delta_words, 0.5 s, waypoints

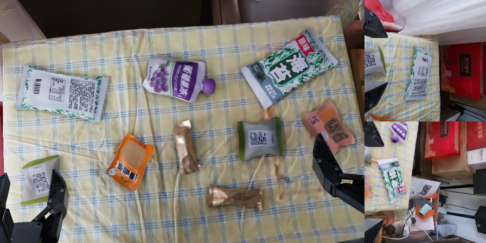R 241 750 145, -22 56 80, 97 3 25, 108. L -236 861 75, -6 60 80, 100 0 8, 73. Camera 923, 0 98 19, 100 0 0

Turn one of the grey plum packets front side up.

L left 2 down 32 away 1 tipaway 0 close 1
